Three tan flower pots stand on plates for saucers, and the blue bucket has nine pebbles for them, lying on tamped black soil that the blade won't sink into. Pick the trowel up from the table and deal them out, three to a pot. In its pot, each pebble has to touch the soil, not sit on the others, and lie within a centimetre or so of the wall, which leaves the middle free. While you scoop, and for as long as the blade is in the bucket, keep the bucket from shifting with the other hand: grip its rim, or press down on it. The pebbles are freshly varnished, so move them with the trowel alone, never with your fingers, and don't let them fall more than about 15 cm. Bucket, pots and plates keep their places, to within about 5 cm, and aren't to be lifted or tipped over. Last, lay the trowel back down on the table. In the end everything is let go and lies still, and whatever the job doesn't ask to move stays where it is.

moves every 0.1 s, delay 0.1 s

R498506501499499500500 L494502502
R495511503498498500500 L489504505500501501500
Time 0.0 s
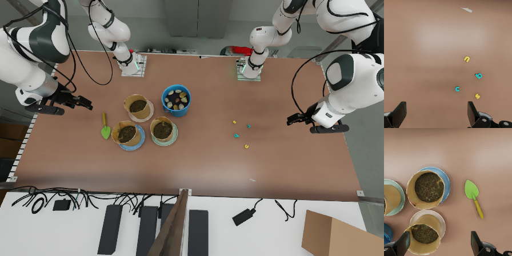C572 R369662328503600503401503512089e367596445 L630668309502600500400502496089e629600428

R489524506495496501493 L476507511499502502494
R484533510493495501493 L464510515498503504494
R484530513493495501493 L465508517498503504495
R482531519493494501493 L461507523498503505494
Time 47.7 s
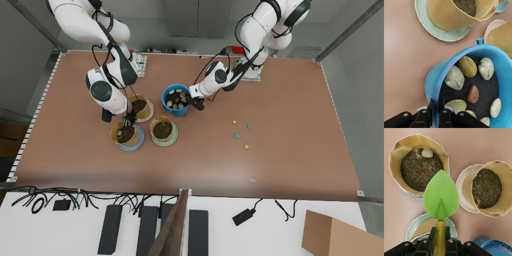C572 R418696329493599513498487599017e374605428 L495722367455589506420456540010e602605429

L503501501
R504499505500499501490 L503501501
R508498509499497501490 L503501501
R518496519498493501490 L503501501
R526494529496490501490 L503501501
R522494528496491501490 L503501501
R521494535494490502490 L503501501
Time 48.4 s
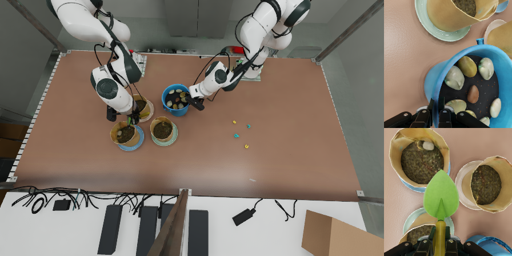C572 R425695331494599512492487599017e375605429 L495722367455589506420456540010e602605429

R519494539493489502490 L503501501
R519495542493488502490 L503500501
R520496546492487502490 L503500501
R520497548492487501490 L503500501
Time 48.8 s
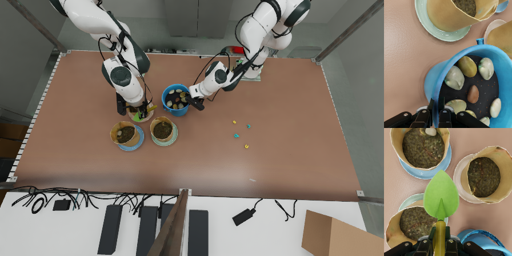C572 R435694339493599507480491598017e377602435 L495722367455589506420456540010e602605429

R519498547492487501490 L503500501
R517499547492486501490 L503500501
R516499547491486501490 L503500501
R516499546491486500490 L503500501
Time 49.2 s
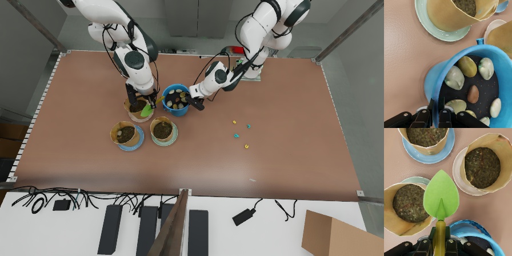C572 R445693350494600501466497594017e379598444 L495722367455589506420456540010e602605429

R515500546491485500490 L503500501
R514500546491485500490 L503500501
R513500544491486500490 L503500501
R513501543491485499490 L503500501
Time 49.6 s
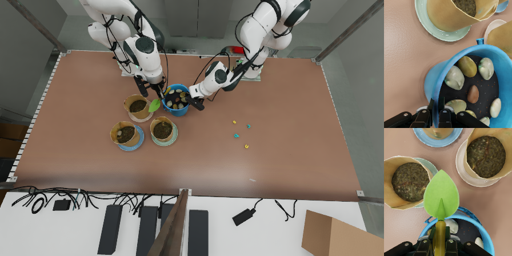C572 R455693362497600495452503588017e380595454 L495722367455589506420456540010e602605429

R513501543491485498490 L503500501
R510501540491486498490 L503500501
R509502541491485498490 L503500501
R510502541491484497490 L503500501
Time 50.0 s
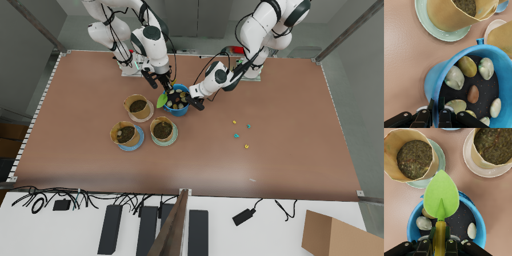C572 R465693373502599490439509578017e381594463 L495722367455589506420456540010e602605429

R506502536491486498490 L503500501
R506505536491486497490 L503500501
R506507535492486497490 L503500501
R501507528493489498490 L503500501
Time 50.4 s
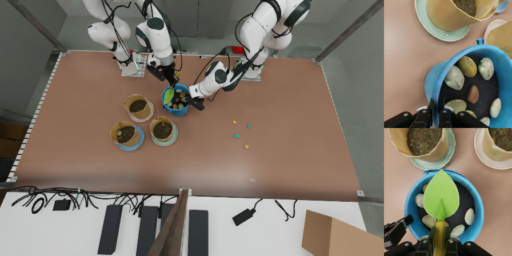C572 R472694384509599486427516567017e381593470 L495722367455589506420456540010e602605429

R499510524493490498490 L503500501
R497512519494492498490 L503500501
R497513517494492498490 L503500501
R493511513495495499490 L503500501
